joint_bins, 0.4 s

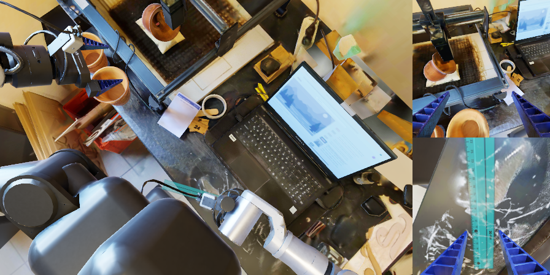R joints -59 -46 81 -129 -52 82 -108, 192 -92 13, -5 9 -99, 90 43 0, 52. L joints 65 50 69 -130 125 52 135, 246 412 302, 75 -31 -58, -38 -93 1, 103. Camera 185 14 981, 12 12 -99, 68 -73 0

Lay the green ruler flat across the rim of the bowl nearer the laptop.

128 128 128 128 128 128 128 0 128 128 128 128 128 128 128 255
